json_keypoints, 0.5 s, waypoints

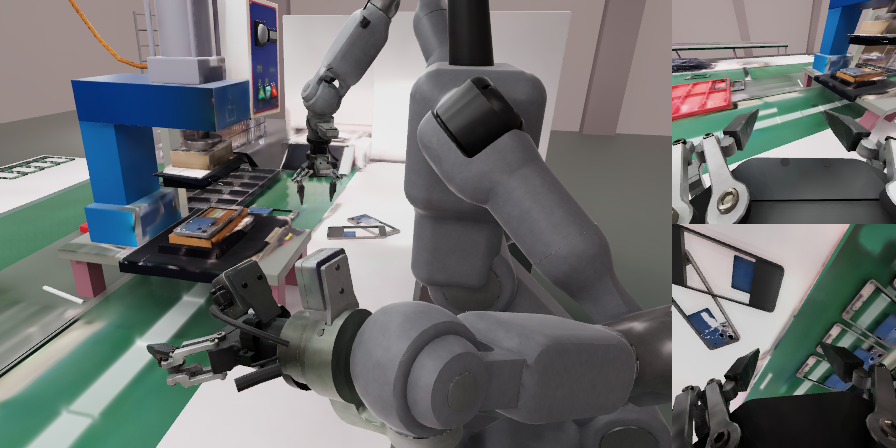R 370 -361 77, 7 -7 -99, 81 58 1, 87. L 300 464 203, 90 -35 -27, -37 -93 -2, 88. Camera 34 862 511, 21 -91 -37, -97 -23 1
{"right": {"points": [361.5, -352.4, 196.6, 326.1, -392.3, 76.5, 413.3, -330.1, 77.9]}, "left": {"points": [192.1, 506.3, 235.2, 279.6, 413.6, 202.3, 319.7, 514.1, 203.9]}}

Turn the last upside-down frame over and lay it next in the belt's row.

{"right": {"points": [331.0, -342.4, 191.9, 281.2, -359.9, 71.4, 386.1, -333.5, 72.7]}}
